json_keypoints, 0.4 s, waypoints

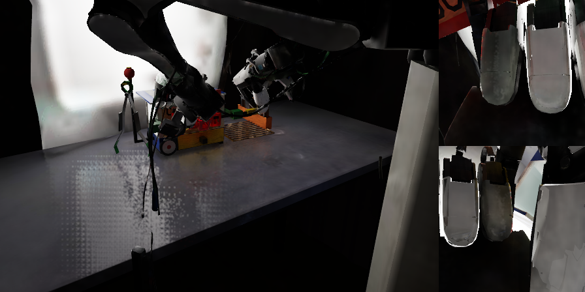R 447 -126 108, 15 7 -99, -97 21 -13, 13, tips 41 90 66, 42 50 71, 27 74 5, 41 73 -7, 56 69 -19. L 483 124 114, 30 -58 -76, 86 -19 48, 35, tips 34 -103 74, 36 -43 77, 19 -74 13, 33 -75 -2, 47 -74 -14. Camera -288 583 412, 73 -56 -38, -61 -79 0
{"right": {"points": [429.4, -133.8, 226.2, 463.2, -129.2, 109.9, 430.8, -122.2, 105.6], "thumb": [41.1, 90.1, 66.1], "index": [42.4, 49.8, 70.9], "middle": [27.0, 73.9, 4.6], "ring": [41.4, 72.6, -7.1], "little": [56.3, 69.0, -18.9]}, "left": {"points": [447.5, 193.1, 205.5, 506.8, 119.0, 127.1, 459.9, 129.2, 101.1], "thumb": [33.9, -102.9, 74.2], "index": [36.5, -42.7, 77.3], "middle": [19.2, -73.9, 13.0], "ring": [32.6, -75.1, -2.5], "little": [46.8, -74.4, -14.4]}}

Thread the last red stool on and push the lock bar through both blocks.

{"right": {"points": [432.6, -118.9, 225.7, 460.1, -109.4, 108.9, 440.6, -105.7, 106.3], "thumb": [41.2, 90.6, 66.2], "index": [42.4, 49.7, 70.9]}, "left": {"points": [447.7, 193.4, 205.4, 492.1, 122.5, 118.7, 474.9, 126.2, 109.2], "thumb": [33.9, -103.0, 74.2]}}
